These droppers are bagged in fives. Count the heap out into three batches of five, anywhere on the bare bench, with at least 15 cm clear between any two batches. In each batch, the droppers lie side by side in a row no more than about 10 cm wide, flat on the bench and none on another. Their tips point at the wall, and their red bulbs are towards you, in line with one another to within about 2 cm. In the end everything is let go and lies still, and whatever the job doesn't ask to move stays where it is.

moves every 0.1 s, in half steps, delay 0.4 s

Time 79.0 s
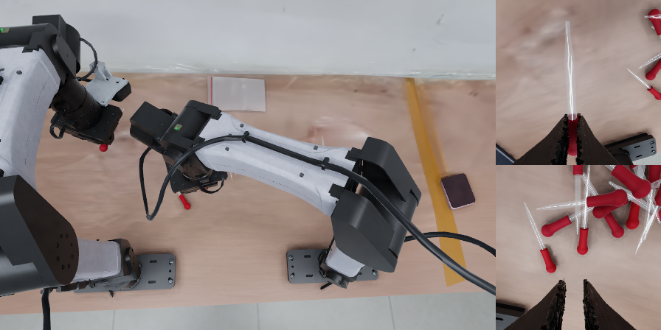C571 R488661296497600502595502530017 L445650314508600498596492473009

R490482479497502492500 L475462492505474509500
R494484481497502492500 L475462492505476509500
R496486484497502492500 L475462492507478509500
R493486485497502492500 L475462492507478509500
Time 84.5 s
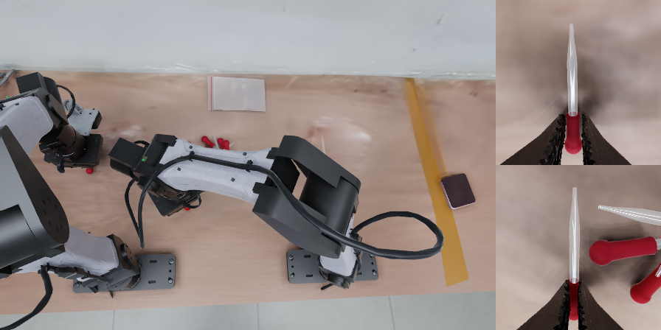C571 R482680290504600498582498557008 L428680312499600503600501497017

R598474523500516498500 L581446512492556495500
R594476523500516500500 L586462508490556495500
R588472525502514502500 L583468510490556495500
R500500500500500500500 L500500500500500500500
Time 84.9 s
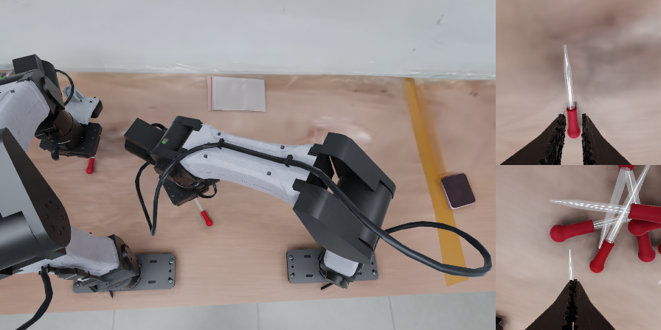C571 R492672296501600499587499549002 L431671317500600503599501483017

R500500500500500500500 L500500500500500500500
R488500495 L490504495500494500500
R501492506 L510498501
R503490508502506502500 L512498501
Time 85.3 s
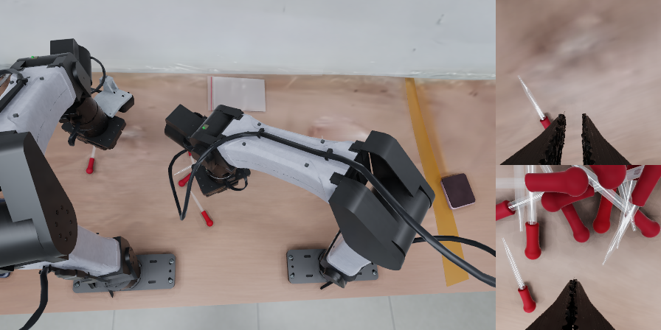C571 R505672299504600497591498541002 L442668320500600501591500459017

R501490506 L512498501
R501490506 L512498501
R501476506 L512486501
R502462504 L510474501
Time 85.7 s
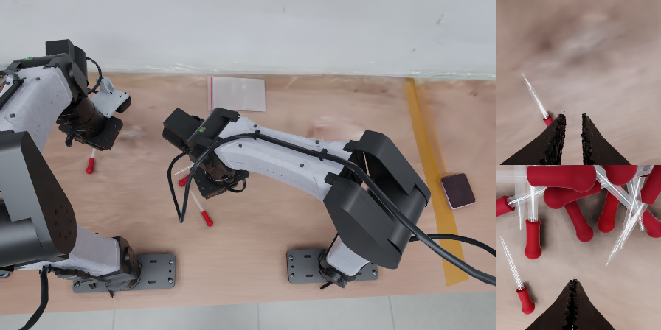C571 R503673297505600497590497544002 L439669319500600501593500463017

R498440498 L508452497500496500500
R495418491502506504500 L509432495500492500500
R487420469503510506500 L515414491500478500506
R485430446503514506500 L520408484500468500506
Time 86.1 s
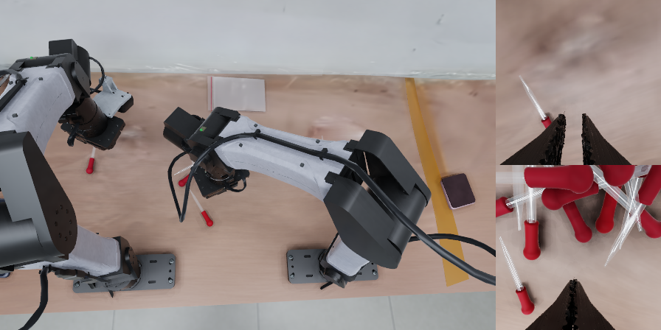C571 R503673298505600497590497544002 L440669319500600501592500462017

R481438430502516504516 L524406476498458500500
R481440430500518502516 L527408470498454500500
R480436436502522504509 L527410468496452500500
R480432438501522506500 L525412466498450500500
